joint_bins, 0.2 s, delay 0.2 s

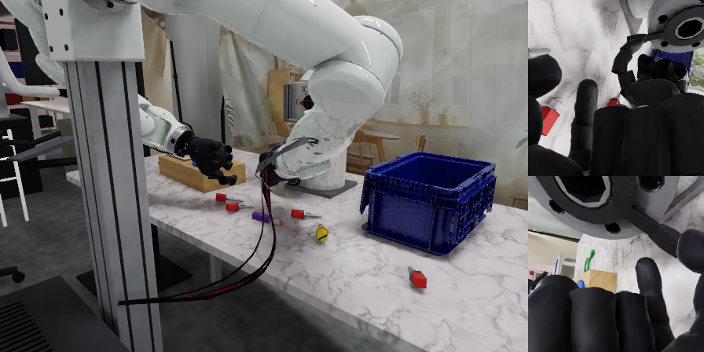R joints -40 -48 -4 -84 -139 11 -16, 472 -41 72, 82 5 -57, 6 -100 0, 25, tips -15 -140 196, -4 -166 190, -30 -138 94, -13 -136 83, 2 -128 80. L joints 48 -31 5 -110 123 7 7, 351 71 77, 64 5 -77, 19 -98 10, 24, tips -32 151 184, -21 172 180, -29 139 86, -18 136 76, 1 130 70. Camera -291 -662 371, 70 65 -29, 68 -73 0

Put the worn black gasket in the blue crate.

128 123 129 138 129 131 124 0 132 123 125 131 134 124 128 128 128 128 128 128 128 128 128 126 132 114 125 80 120 108 73 128 128 128 128 128 128 128 128 128 128 128 128 128 128 128
